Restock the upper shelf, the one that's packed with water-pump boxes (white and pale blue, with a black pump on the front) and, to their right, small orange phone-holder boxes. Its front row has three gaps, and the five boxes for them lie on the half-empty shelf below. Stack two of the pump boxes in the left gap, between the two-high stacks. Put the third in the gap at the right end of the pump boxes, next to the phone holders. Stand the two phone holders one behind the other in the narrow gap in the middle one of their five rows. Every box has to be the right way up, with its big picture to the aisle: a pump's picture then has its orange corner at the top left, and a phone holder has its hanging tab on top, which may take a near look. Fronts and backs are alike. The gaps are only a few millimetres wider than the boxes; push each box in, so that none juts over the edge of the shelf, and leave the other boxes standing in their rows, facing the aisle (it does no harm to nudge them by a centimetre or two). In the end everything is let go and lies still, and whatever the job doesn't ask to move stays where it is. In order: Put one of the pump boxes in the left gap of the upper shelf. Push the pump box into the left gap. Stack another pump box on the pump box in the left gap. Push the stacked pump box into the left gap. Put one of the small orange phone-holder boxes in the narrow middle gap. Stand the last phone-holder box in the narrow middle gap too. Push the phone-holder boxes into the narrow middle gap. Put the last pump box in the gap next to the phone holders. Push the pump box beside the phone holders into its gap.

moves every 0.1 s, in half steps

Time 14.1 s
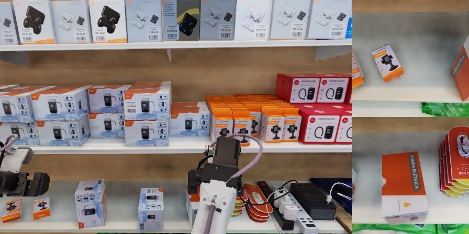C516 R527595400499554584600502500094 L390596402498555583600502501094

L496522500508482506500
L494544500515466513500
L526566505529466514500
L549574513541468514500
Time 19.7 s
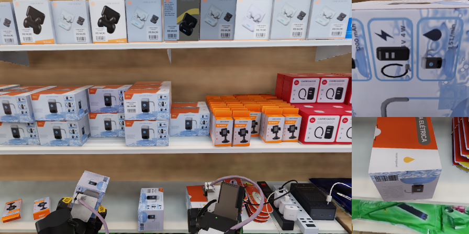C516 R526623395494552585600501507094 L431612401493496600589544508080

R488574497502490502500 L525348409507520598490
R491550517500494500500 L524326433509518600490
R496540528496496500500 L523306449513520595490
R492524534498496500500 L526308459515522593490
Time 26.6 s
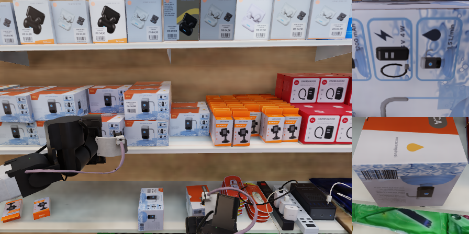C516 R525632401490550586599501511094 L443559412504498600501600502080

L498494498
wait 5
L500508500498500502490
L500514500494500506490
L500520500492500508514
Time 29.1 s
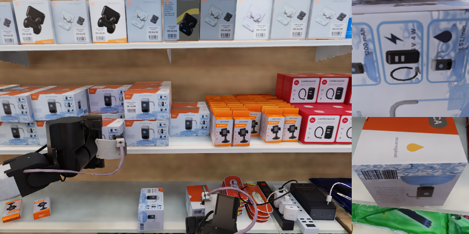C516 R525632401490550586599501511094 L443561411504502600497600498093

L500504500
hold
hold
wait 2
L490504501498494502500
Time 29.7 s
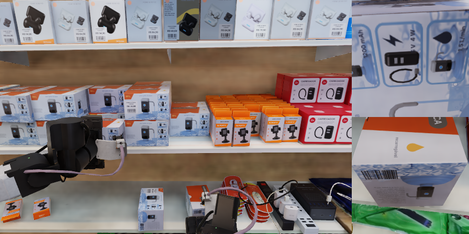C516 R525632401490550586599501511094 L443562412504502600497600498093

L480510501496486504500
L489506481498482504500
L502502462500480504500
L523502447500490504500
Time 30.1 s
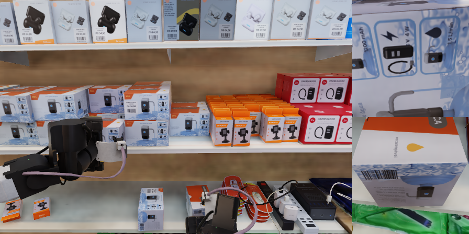C516 R525632401490550586599501511094 L443562408500502600495600498093

L535500442500496504500
L510492459502500498500
L483480477506502492500
L470480492505502490460
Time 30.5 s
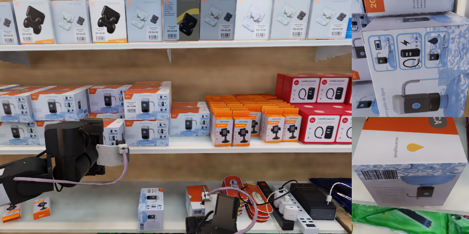C516 R525632401490550586599501511094 L445560401502501600497600499083

L478488497504504492460
L490496505502506494460
L498504508502510496460
L507494524502508496464
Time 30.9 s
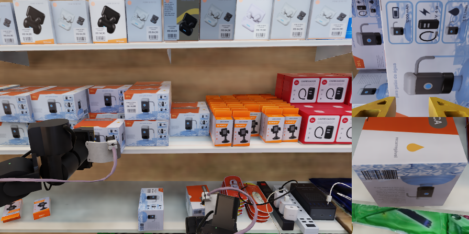C516 R525632401490550586599501511094 L441558401503499600500600501023

L516482537504506496484
L521486547502506498500
L521486547502506498500
L521496549500506500500
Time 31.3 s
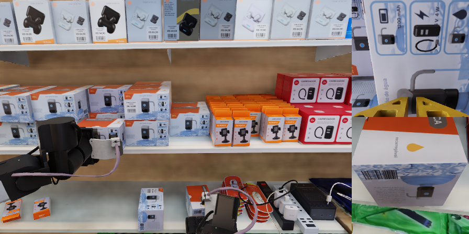C516 R525632401490550586599501511094 L441559407503499600500600501004

L519496547
L515502547500502500500
L513508547498500502500
L512504533
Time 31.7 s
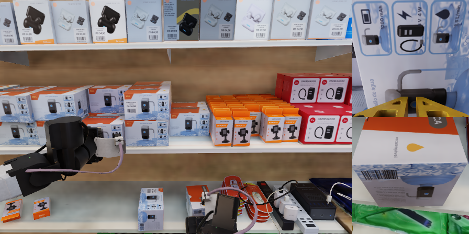C516 R525632401490550586599501511094 L441561413503500600499600500004

L511496521
L511488511
L509488512
L509486512
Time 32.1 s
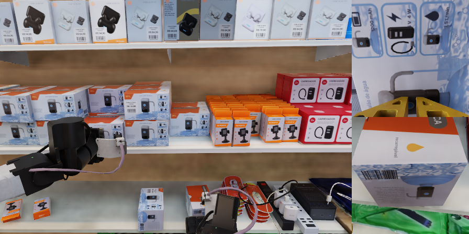C516 R525632401490550586599501511094 L442562415503501600498600499004

L509486510
L508488508
L504490504
L502494502
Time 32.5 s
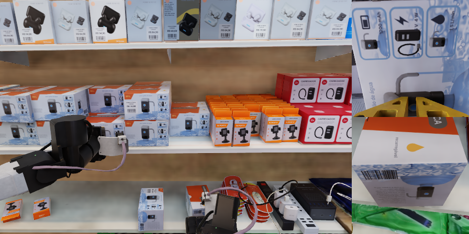C516 R525632401490550586599501511094 L443561416503500600499600500004

L500496500
hold
hold
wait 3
R496506508 L489496473500496498500
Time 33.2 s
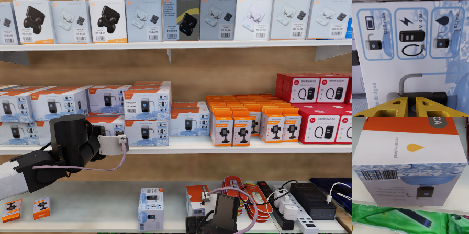C516 R525631402490550586599501511094 L443561416504500600499600500004

R495514518 L477490447502492498500
R495522522 L485492443502496498500
R499530520494504500500 L497500448500500500500
R501536520492506502500 L502518470494500506500
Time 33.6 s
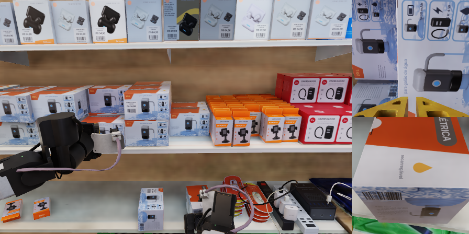C516 R524632406488548587599499514094 L442556409504497600503600503004

R503540524492508502500 L505530488492498508500
R502546532492508502500 L500526492494496506500
R498552536492506502500 L500522494496498504500
R498550532494506502500 L500522494496498504500
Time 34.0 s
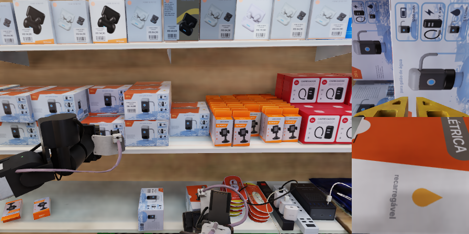C516 R523636414487547587599499515094 L442557408504498600502600502004

R497548526494506502500 L502522494496498506500
R499540510492506502500 L500522496496498504500
R502534496490506503500 L500518496
R503524490494506500500 L498510498
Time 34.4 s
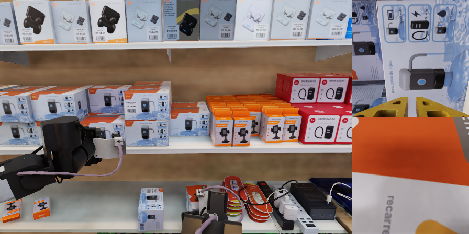C516 R522639418487548587599500515094 L443559408503499600500600501004

R503520490494506500500 L498504498
R503520490494506500500
R503522490494506500500
R501520490494504500500
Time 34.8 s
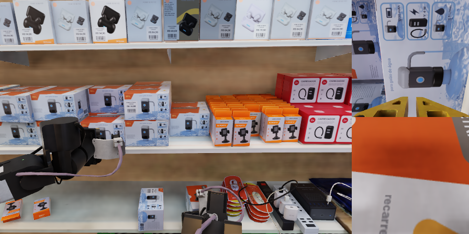C516 R522639417488548587599500514094 L442559408503499600500600501004

R501518490494504502500
R500510494
R500506496
R500504496
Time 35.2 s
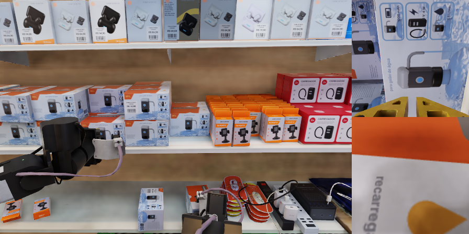C516 R523641417490550586599500512094 L442560408503499600500600501004

R500502498
R500500498
hold
hold
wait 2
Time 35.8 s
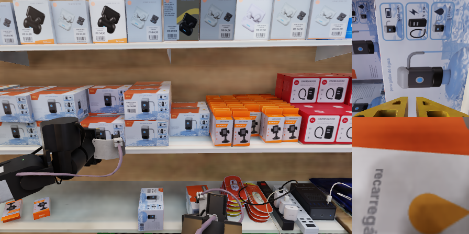C516 R523641416489550586599501512094 L442560408503499600500600501004

R500498500502500500460
R500500500502500500460
R500500500502498500460
R500500500500498500460
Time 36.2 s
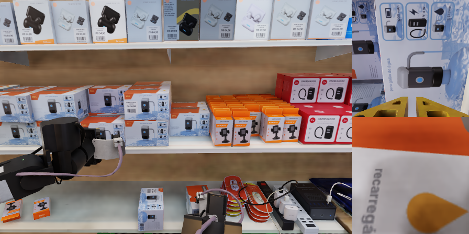C516 R523641416490550586599501512080 L442560408503499600500600501004

R498500500500498500460
R500448500510502501490 L493480476496512464500
R502396500518508503490 L485458453492522426500
R473384477532508508490 L471444411484532395540
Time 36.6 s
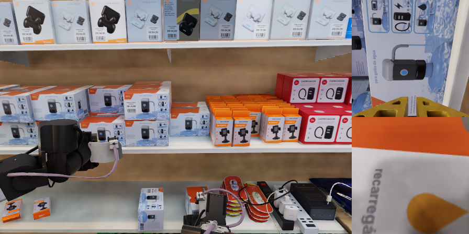C516 R522639413490551585599502510080 L441563404507507599511599493015

R446378469549508513490 L462428382479536375540
R411374451569500520490 L461428378473536365540
R397390437574496526490 L468432390467534362540
R392396430572486532490 L483442411459530364539
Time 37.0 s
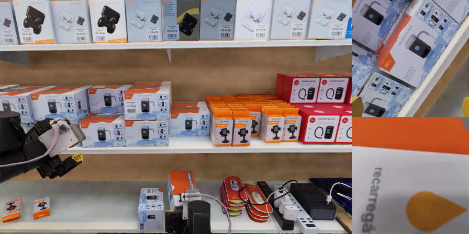C516 R503622404478515596598505521080 L433555384530510595561574473081

R394394424570482536490 L496456426451528368519
R403392417560476539490 L511460441445524373506
R409390413550472537490 L519458449441520373500
R426366422540472538490 L538472456440518383500
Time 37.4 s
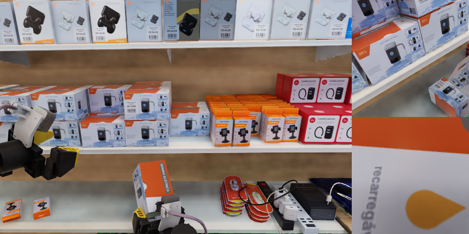C516 R481606388455475586587513548080 L436552375548511587585519450093

R430338430534472538490 L550490459438518391500
R440320461524482533490 L552488457441524405500
R445300481522488531490 L552484455445530415500
R458312500518496529490 L551484475459526436500
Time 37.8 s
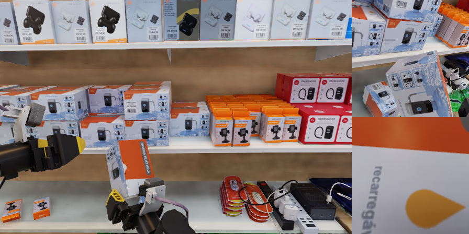C516 R468584382447460575575519563080 L444550369563508577574465443093

R464332508513500527490 L552492495470518458500
R470386506509500518490 L547496514481512479500
R474426501505498512490 L543496524489508491500
R488452497504498508490 L534496528496504498500
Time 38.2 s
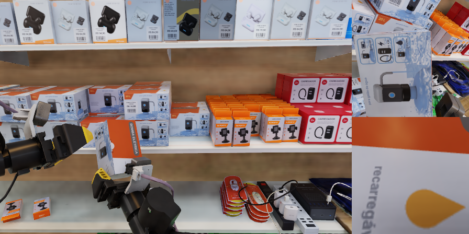C516 R460574384447459574573521564080 L449550372566507575567449446093

R502448494507500512490 L522492529500500498500
R510440491509500514490 L513488517
R510440491509500514490 L508488508
R510440491509500514490 L508490502
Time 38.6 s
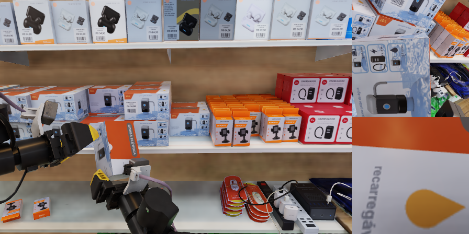C516 R459574384447459574573521565080 L450550374565508575567449447093

R510440491509502514490 L508490502
R510450491509500512490 L506490504
R508470496504502506490 L506490504
R502492498 L506492504
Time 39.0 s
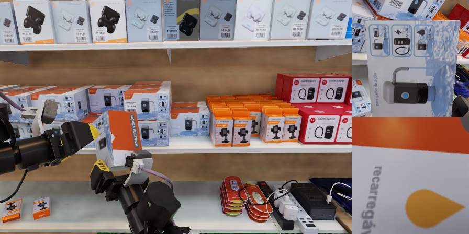C516 R460567383449453572572523565080 L450549374566507575567448446093

R502498500 L504494502
L500492500
L498490498
L496490498
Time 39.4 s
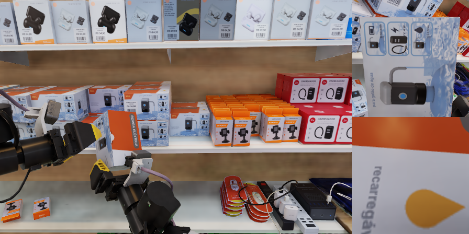C516 R460567383450454573573523565080 L451550375566507575567449446093

L496490498
L496492498
L496494498
L498496498
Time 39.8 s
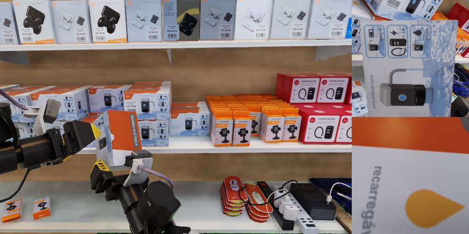C516 R460567383450454573573523565080 L451549375566507575567449446093

hold
hold
hold
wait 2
L508500506500504502500
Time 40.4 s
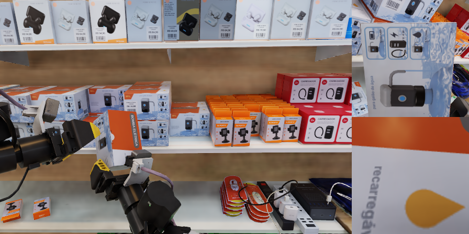C516 R461567383450454573573523565080 L451548374566506575566449445093

L517500511498508502500
L523502519498506502500
L527506523498506502500
L529506524498506502500
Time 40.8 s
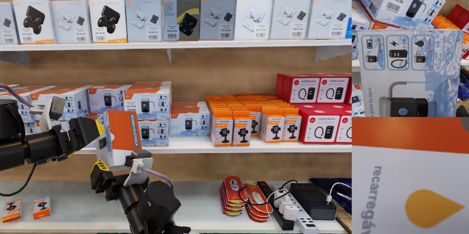C516 R461567383450454573573523565080 L453548378566507575567449446093

L531506524498506502500
L531506526
L528506529500504500500
L517504519
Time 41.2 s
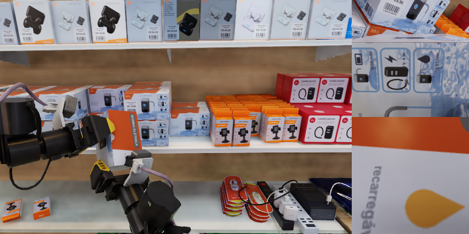C516 R461567383450454573573523565080 L457548383566507575567449446093

L510506507
L506506500
L504504500
L504504500
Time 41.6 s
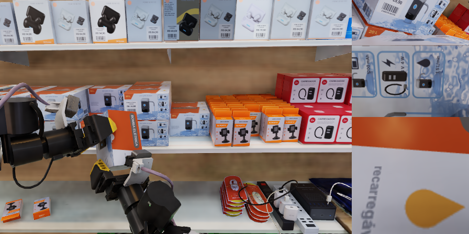C516 R461567383450454573573523565080 L457548384567507574566449445093

L504504500
L504506500
L502504502
L502506502
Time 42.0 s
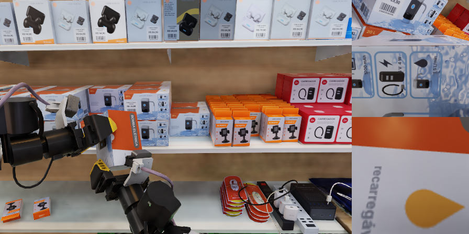C516 R461567383450454573573523565080 L458548383567507574566449445093

L502506502
L502506502
L502506502
L502506502
L502506502
L502506502
L502506502
L500506502
L500504502
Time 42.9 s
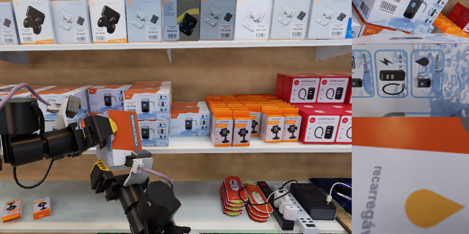C516 R461567383450454573573523565080 L458549383567507574566449445093

hold
hold
hold
L500500500500498500460
L500500500500500500460
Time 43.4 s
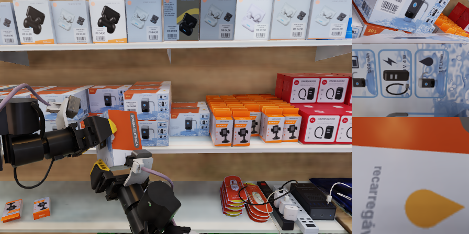C516 R461567383450453573573523565080 L458549384567507574566449445086

L500500498500500500460
L500500498500500500460
L500500498500500500460
R498502500500498500515
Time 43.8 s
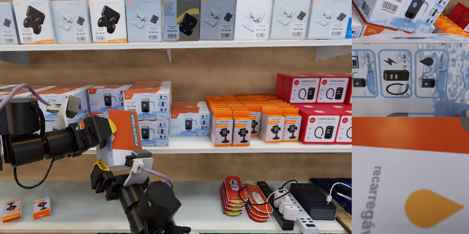C516 R461567383450453573573523565080 L458549384567507574566449445085

R498502500500500500515
R498502500500498500513
R494512502 L496490498
R490516503 L496486496
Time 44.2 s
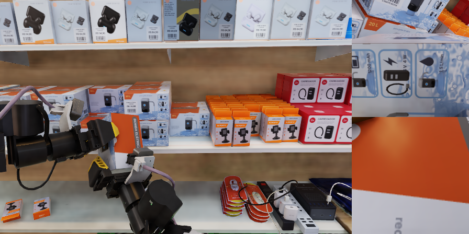C516 R462565383451452572572524565093 L459551384567510574567450446085

R490516501 L498488498
R492514500 L498488498
R494512500 L498488498
R494512500 L498488498
R494512498 L498490498
R494512498 L498490498
R494510500 L498490498
R517538485498506494500 L488486505523494525490
R540562470496512492500 L477484513545488550490
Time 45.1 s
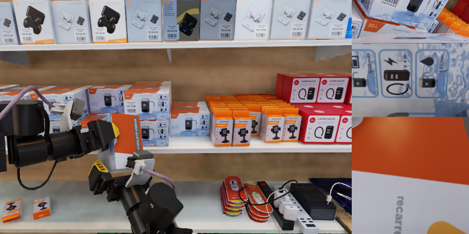C516 R461567382450452572572523565093 L459551385567510574568452445084

R549568451496512494500 L470476510564486575490
R557550445498512498500 L464472502573488588490
R548522453500510502500 L462470502577488598490
R534506468498508502500 L460470506580488604490
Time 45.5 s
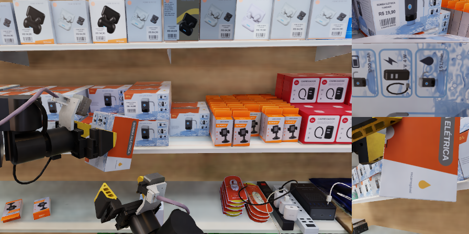C516 R468575369446451568569522569093 L455549386559510580580508441084

R524500491496512502500 L458470508580486608490
R518504505496514500500 L460472506578486612490
R515508513494514498500 L462468498576486614490
R513506511494512498500 L461464490574488614490
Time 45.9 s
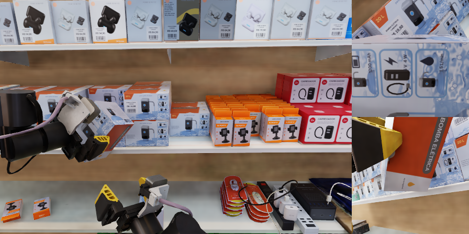C516 R469575368447450569569522569093 L451545387552507585566560455083

R513504509496512500500 L466466494570490610490
R513502509496512500500 L468470498566490607490
R513502509496510500500 L478478507557490593490
R506504508496506498500 L487480513548494580490
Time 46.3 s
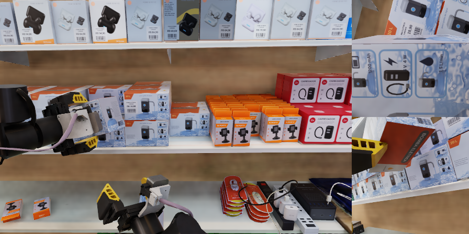C516 R470575369449452571572523566093 L447541387546502589522597486083

R504502504 L489478517533494558490
R504496500 L487474519524492543490
R502496500 L489476513515494525490
R500496498 L492488506509498516490
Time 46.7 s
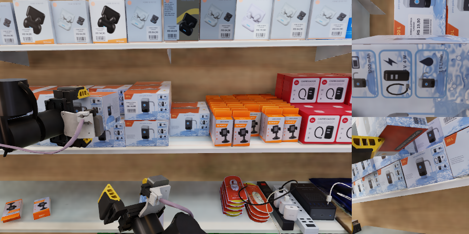C516 R471576369450453573573523565093 L446537389542500591503600499083

R500496498 L494496502504500508490
R500496498 L494496498
R500494498 L494496496
R500494498 L494496496
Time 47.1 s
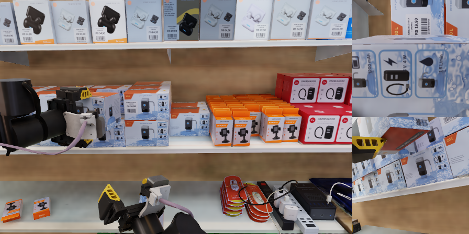C516 R471576369450453573573523565093 L447538390542500591500600500083

R500494498 L494496496
R500494498 L494496496
R500494498 L494496496
R500494498 L496496498
